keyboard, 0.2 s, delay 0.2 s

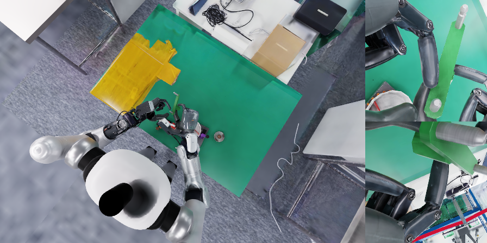R -21 841 180, -38 56 73, 51 -54 67, 20, tips 71 131 58, 54 127 141, 33 96 74, 11 104 76, -12 113 68. L -63 818 159, 94 13 -31, -33 17 -93, 19, tips 45 -128 84, 5 -127 144, -10 -96 73, -31 -98 75, -50 -97 68. Camera 1117, 1 99 13, 100 -1 0

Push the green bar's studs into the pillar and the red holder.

R> x10 L> a3 f1 w1 z63 thumb 5 7 7 index -2 -12 2
